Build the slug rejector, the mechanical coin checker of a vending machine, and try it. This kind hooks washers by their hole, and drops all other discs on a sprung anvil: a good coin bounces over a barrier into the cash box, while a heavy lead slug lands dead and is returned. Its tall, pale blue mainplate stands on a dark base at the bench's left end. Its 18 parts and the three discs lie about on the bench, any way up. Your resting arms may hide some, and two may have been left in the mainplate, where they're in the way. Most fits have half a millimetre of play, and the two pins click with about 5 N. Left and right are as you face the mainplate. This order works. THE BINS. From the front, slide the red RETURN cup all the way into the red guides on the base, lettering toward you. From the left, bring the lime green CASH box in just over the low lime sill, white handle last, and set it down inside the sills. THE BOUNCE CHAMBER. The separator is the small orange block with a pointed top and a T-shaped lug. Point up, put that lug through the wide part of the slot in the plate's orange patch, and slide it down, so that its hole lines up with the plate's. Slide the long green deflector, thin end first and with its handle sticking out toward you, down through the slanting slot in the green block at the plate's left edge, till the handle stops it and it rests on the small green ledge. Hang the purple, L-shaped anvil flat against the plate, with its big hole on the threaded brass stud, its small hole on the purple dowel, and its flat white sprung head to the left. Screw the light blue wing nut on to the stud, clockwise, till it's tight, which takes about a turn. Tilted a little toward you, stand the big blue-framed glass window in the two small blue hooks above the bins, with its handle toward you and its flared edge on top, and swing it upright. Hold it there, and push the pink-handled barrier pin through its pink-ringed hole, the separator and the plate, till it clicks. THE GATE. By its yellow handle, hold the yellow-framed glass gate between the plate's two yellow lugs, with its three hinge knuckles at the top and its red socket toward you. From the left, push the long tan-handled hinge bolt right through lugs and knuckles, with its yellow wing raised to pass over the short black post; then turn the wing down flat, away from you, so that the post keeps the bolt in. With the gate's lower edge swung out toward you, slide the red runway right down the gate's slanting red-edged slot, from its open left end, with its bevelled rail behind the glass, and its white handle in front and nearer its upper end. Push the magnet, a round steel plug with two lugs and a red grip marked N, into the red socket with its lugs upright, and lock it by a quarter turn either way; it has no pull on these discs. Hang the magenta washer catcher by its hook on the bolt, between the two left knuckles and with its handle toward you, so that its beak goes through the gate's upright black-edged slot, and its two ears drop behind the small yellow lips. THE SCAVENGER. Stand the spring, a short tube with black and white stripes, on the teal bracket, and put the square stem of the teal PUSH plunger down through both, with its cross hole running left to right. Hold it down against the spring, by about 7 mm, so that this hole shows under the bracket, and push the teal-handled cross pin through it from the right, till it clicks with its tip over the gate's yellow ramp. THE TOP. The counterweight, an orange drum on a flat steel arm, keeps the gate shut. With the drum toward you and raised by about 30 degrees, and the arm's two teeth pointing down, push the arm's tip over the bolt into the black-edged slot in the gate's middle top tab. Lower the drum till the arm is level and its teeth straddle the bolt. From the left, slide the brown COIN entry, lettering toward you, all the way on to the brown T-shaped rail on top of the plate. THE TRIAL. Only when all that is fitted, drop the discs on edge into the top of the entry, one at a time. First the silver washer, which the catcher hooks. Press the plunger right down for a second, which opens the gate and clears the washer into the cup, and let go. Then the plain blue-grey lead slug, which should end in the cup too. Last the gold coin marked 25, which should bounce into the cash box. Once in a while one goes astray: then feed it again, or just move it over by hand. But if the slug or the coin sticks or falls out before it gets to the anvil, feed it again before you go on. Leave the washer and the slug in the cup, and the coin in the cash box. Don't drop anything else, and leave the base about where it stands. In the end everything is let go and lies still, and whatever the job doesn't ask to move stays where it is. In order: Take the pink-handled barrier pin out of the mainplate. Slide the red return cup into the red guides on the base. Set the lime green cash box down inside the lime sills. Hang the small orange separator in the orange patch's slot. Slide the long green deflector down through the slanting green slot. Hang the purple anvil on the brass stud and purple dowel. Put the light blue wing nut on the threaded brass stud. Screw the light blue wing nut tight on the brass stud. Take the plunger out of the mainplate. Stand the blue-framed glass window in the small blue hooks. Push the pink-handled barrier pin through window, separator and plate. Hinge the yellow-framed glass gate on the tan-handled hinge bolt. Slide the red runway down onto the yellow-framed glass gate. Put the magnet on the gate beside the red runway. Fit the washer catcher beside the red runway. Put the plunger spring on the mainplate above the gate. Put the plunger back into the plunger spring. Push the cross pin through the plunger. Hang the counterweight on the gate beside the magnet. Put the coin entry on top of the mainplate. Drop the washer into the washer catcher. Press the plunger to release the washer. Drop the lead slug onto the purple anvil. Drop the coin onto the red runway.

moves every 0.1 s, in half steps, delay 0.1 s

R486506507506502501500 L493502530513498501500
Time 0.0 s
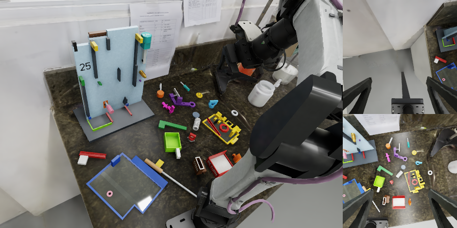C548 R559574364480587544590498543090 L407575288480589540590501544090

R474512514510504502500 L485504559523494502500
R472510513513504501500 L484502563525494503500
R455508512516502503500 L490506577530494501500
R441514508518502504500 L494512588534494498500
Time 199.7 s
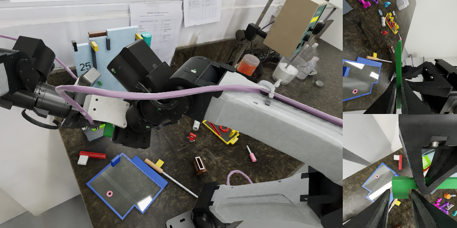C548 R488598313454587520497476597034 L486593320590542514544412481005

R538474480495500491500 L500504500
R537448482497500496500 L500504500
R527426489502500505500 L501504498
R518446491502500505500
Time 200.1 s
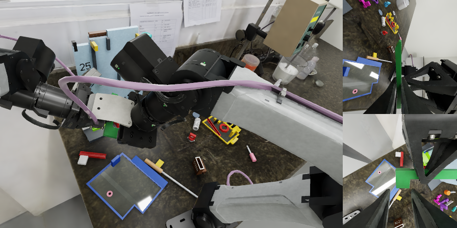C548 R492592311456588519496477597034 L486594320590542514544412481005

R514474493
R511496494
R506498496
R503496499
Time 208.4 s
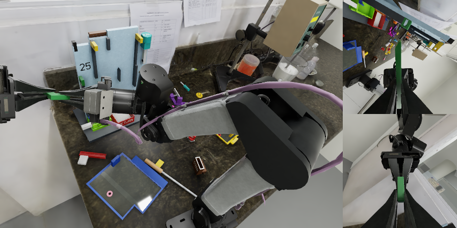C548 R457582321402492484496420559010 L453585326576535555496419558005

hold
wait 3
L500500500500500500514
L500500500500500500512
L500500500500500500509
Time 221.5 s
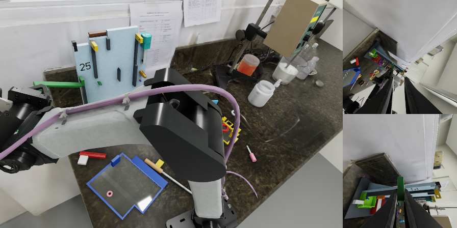C548 R440593336485518597528406522010 L395580303532535588464419546017

R504496506
R502492505
R500490504
R500490504
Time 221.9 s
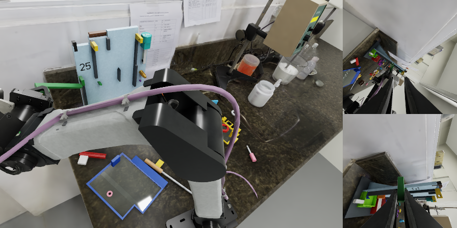C548 R440594336485518597527406522010 L395580303532535588464419546017

R500490504
R502490505
R500490504
R500492504
hold
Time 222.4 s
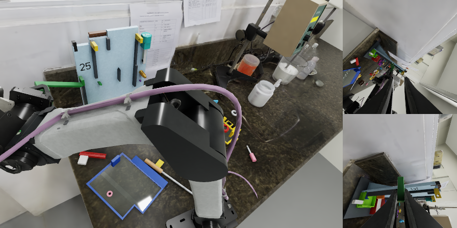C548 R441592336485518597528407522010 L395580303532535588464419546017

hold
hold
hold
hold
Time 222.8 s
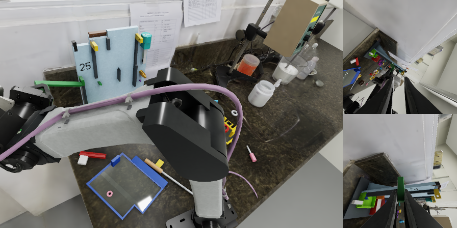C548 R441593336484518597528407522010 L395580303532535588464419546017

R499500506499506497508
R499500513497510496500
R499500517495516496500
R500512518496518494500
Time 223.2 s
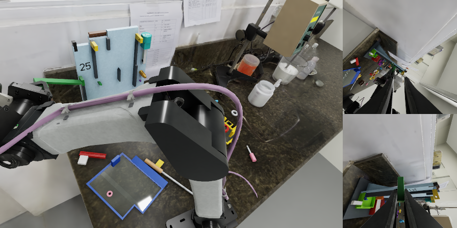C548 R440588338486519597531408523010 L395580303532535588464419546017

R508534515497514488500
R515548509498508486500
R516544508500506487500
R514544509501504489500
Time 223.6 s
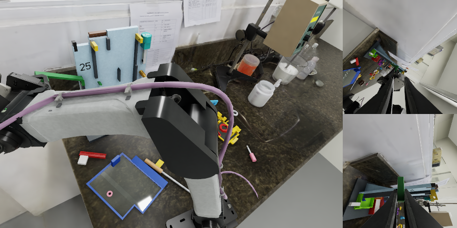C548 R440588340490520598532408522010 L395580303532535588464419546017

R516546512499504488500
R516546512499502488500
R517546517496502489500
R513544515495500491500
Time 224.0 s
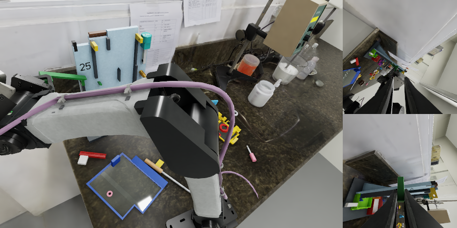C548 R443590342494518598531407519010 L395580303532535588464419546017

R507538510494496493500
R505532504495494496500
R504530502495494496500
R504528502495494497500
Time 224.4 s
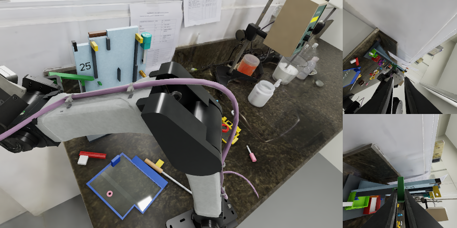C548 R446591344495518598530406518010 L395580303532535588464419546017

R504530502493494497500
R506530501493494497500
R505530498495494496500
R505532498495494496500
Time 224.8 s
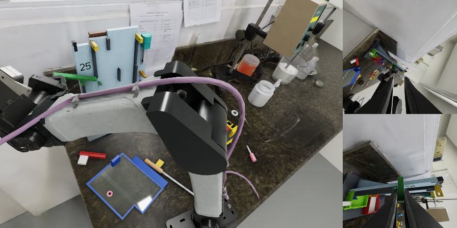C548 R448592345495518598530407519010 L395580303532535588464419546017

R504534500495494496500
R503536499495494496500
R503538504495494496500
R500538504494494495500
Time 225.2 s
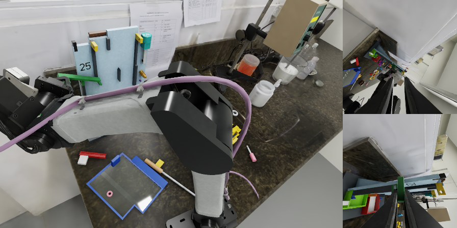C548 R450593346495518598531407518010 L395580303532535588464419546017

R500540504494494495500
R499538506494494493500
R501538507494492493500
R501538507494492493500
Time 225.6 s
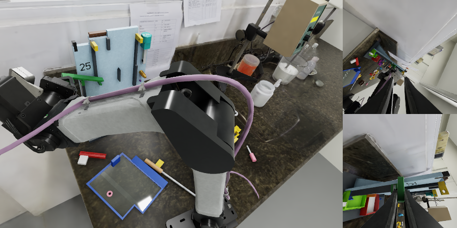C548 R452594349496517598532407517010 L395580303532535588464419546017

R502536505493492492500
R500532504493492492500
R500530504493492492500
R504532506494494493500
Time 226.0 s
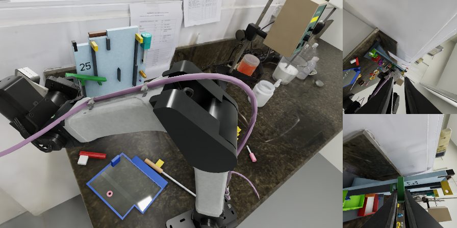C548 R453594349496517598531407518010 L395581303532535588464419546017

R508532506494494495500
R509532504494494495500
R507530503494494493500
R502532501494494493500
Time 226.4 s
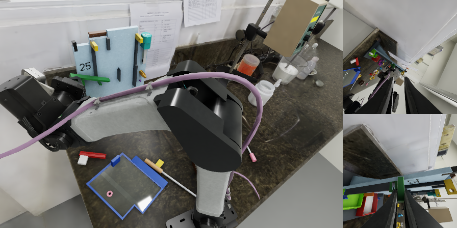C548 R455595351496518598531407519010 L395581303532535588464419546017

R498534499495496491500
R498534499495496491500
R498534499495496491500
R498534499495496491500
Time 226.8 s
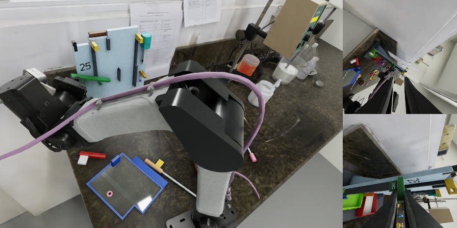C548 R456595351495518598531407518010 L395581303532535588464419546017

R496532498495496491500
R498534499495496491500
R498532499493496490500
R498532499493496490500
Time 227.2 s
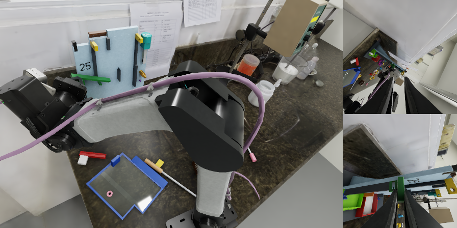C548 R456595351495517598531407518010 L395581303532535588464419546017

R498532499493496490500
R498530499495498491500
R498530499495498491500
R498530499495498491500
R498528499495498491490 L508500506499504513500
R498528499495498491490 L517500515498510523500
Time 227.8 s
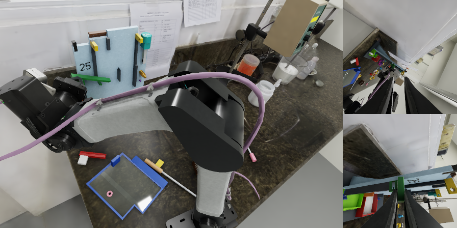C548 R456595351495518598531407518010 L395581303532535588464419546017

R498528499495498491491 L531496523498518537500
R498528499495498491491 L539490529498522546500
R498528499495498491491 L544482529501522554500
R498528499495498491491 L543476531502524556500
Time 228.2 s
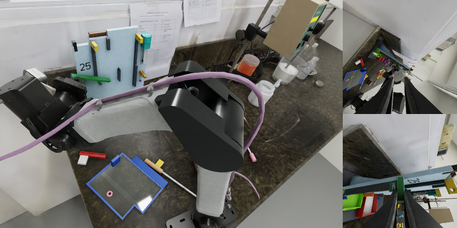C548 R456595351495517598532407518010 L403581308538541583481416550017

R498528499495498491491 L538474531504522557500
R498528499495498491491 L535476534504522557500
R498528499495498491491 L532474535503522559500
R498528499495498491491 L530468534505522560500
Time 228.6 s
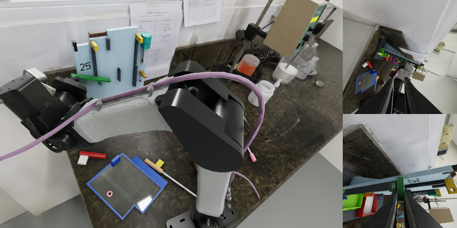C548 R456595351495517598532407518010 L412580313541549577507414551017

R498528499495498491491 L530466536507522561500
R498528499495498491491 L529466533507522561500
R498528499495498491491 L528468535508522559500
R498528499495498491491 L528466535508522559500
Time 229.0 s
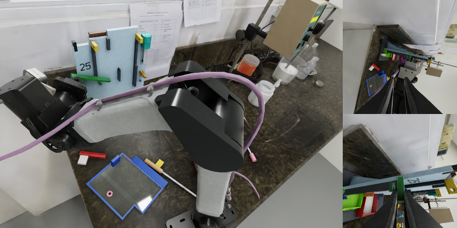C548 R456595351495517598532407518010 L421578319540558571535419547017

R498528499495498491491 L528468535508522559500
R498528499495498491491 L528470535508522559500
R498528499495498491491 L526474534505520555500
R498528499495498491491 L523478535503520554500
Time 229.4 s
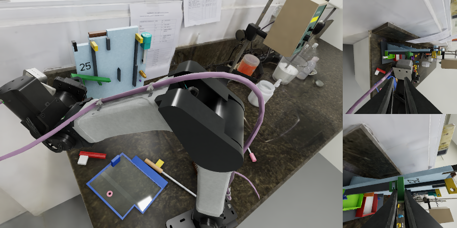C548 R456595351495517598532407518010 L430574324536565566560429537017

R498528499495498491491 L522482539503520554500
R498528499495498491491 L522484539501520554500
R498528499495498491491 L522484537501520554500
R498528499495498491491 L522480537504520553500
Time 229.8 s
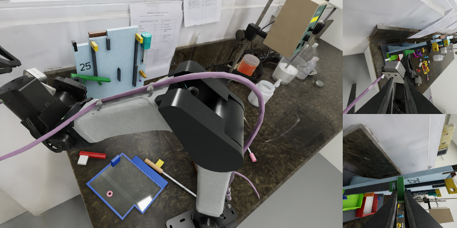C548 R456595351495517598532407518010 L439572331530573561582447523017

R498520499496498494491 L521480536506520549500
R500512500499500497491 L519480535505518546500
R500506500 L517478534506514538500
R501502498500500500491 L517478534507512532500
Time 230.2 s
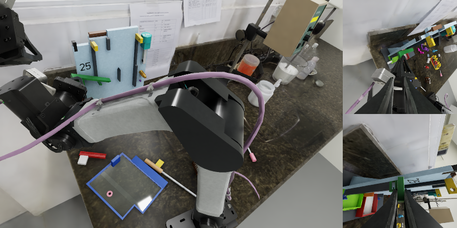C548 R456595351495517598532407518010 L445570336525577559591461512017

L504482524507506523500
R503500495 L492484516506500516500
R502498490499500497491 L482488509506496511500
R499496488 L482486509507494510500
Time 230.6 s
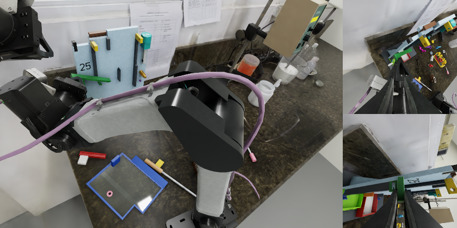C548 R456595351495517598532407518010 L448569337523578558594467508017

R496492485 L484486510507496508500
R492490483 L486486511506496507500
R491488482 L489486510506496505500
R487488481 L491488509505496503500
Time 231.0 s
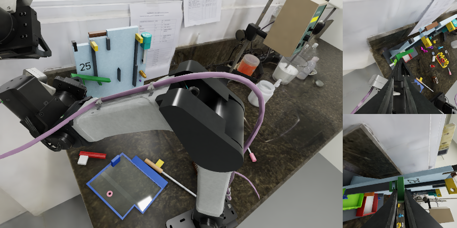C548 R456595351496519598531407519010 L447568338520578559595469508017

R484486477 L494496504
R481484475 L497496505
R477482474 L500496504
R470480475504500506491 L500496504
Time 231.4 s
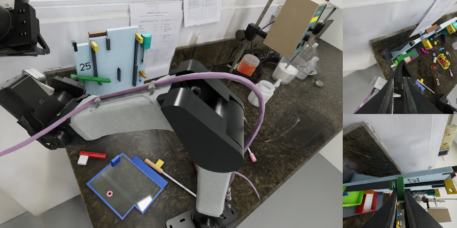C548 R455595350497520598528406520010 L446568338519578560595470509017

R468478474503498508491
R469480477505498509491
R474482479504498511491
R477482483504498511491
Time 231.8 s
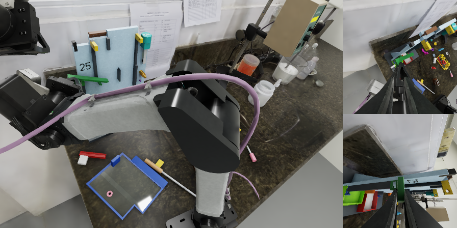C548 R454595349497520598527406520010 L446568339519578560595470509017

R477482483504498511491
R477482483504498511491
R477482483504498511491
R483484485503498508491
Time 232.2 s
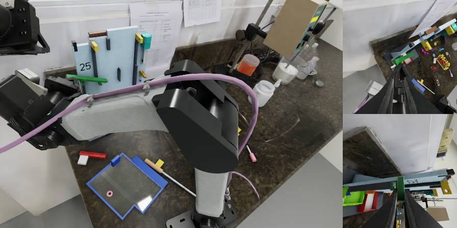C548 R452594347496519598529406519010 L446568339519577560595470509017

R491490491502498505491
R496492498
R499494502
R499494502
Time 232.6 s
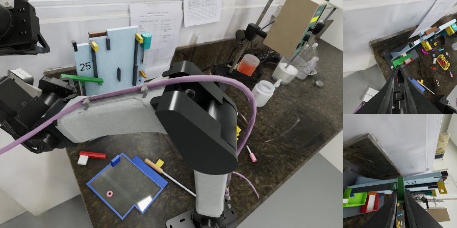C548 R451593346495519598530406519010 L446568339519577560595470509017

R499494502
R499496502
R501496503
R502496501
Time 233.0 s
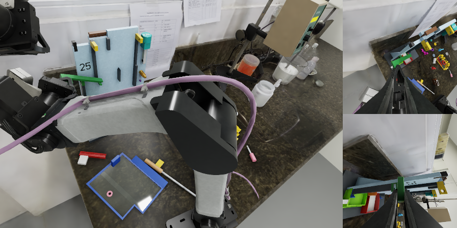C548 R451593346495519598531407519010 L446568339519577560595470509017

hold
R504498502
R504498502
hold
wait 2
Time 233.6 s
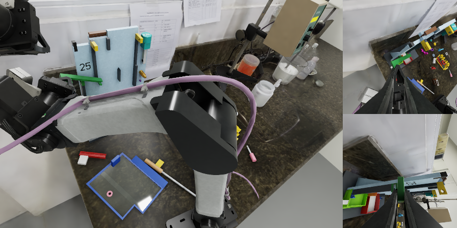C548 R451593346494518598531407519010 L446568339519577560595470509017

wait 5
R489492490502496501491
R474486479503488499491
R465482470503484499491
R460482463501482498491
